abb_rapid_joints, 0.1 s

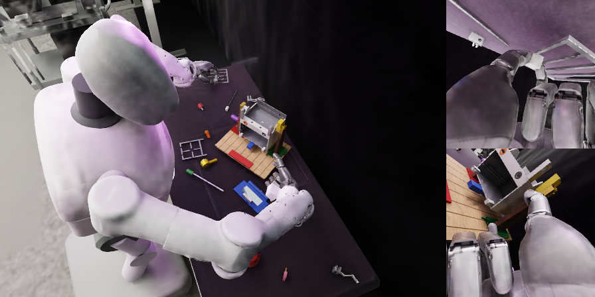R joints 85 -38 -23 57 24 29 -24, 515 -99 124, -12 99 10, -15 -12 98, 68, tips -61 -55 199, -58 -136 199, -27 -77 96, -7 -80 91, 11 -88 81. L joints 85 -62 -34 75 -49 -40 -18, 521 467 49, 47 -17 -87, 50 86 10, 16, tips -45 82 191, -46 107 192, -27 77 97, -6 80 92, 12 87 83. Camera 120 -559 1063, 22 52 -83, 92 -40 -1
T_ROB_R: MoveAbsJ [84.7,-37.8,-22.8,57.3,24.2,29.4,-24.1], vmax, fine, tool0;
T_ROB_R: g_MoveTo 68.1;
T_ROB_R: Set_thumb [-61.0,-54.7,198.7];
T_ROB_R: Set_index [-57.7,-135.6,199.0];
T_ROB_R: Set_middle [-27.1,-77.3,96.5];
T_ROB_R: Set_ring [-6.6,-79.8,91.0];
T_ROB_R: Set_little [11.0,-88.0,81.0];
T_ROB_L: MoveAbsJ [84.9,-61.9,-33.9,74.8,-48.8,-39.7,-17.6], vmax, fine, tool0;
T_ROB_L: g_MoveTo 15.9;
T_ROB_L: Set_thumb [-45.5,82.4,190.7];
T_ROB_L: Set_index [-45.5,107.3,191.5];
T_ROB_L: Set_middle [-27.2,77.1,97.2];
T_ROB_L: Set_ring [-6.5,80.5,92.4];
T_ROB_L: Set_little [12.0,87.3,83.2];

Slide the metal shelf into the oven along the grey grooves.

T_ROB_R: g_MoveTo 70.5;
T_ROB_R: Set_thumb [-61.0,-54.9,198.8];
T_ROB_R: Set_index [-57.5,-135.2,199.0];
T_ROB_R: Set_middle [-27.0,-77.2,96.6];
T_ROB_R: Set_ring [-6.6,-79.9,90.9];
T_ROB_L: MoveAbsJ [87.1,-65.7,-32.9,81.9,-47.0,-36.4,-17.7], vmax, fine, tool0;
T_ROB_L: g_MoveTo 0.0;
T_ROB_L: Set_thumb [-45.5,82.2,190.8];
T_ROB_L: Set_little [12.0,87.4,83.1];
